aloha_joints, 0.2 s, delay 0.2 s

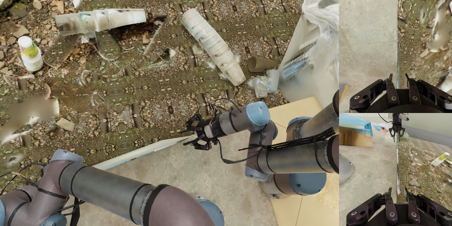R joints -34 -104 -156 29 107 148, 273 121 229, 9 66 -74, 99 4 15, 40. L joints 142 -73 113 -115 -113 146, 257 565 230, 15 -44 -88, 99 3 16, 40. Camera 160 386 1232, 21 -23 -95, -33 -93 15
[2.473, -1.277, 1.979, -2.010, -1.972, 2.543, 0.46, -0.588, -1.814, -2.719, 0.511, 1.864, 2.581, 0.46]

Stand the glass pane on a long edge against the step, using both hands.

[2.473, -1.312, 1.977, -2.025, -1.934, 2.519, 0.46, -0.578, -1.665, -2.730, 0.316, 1.816, 2.571, 0.46]
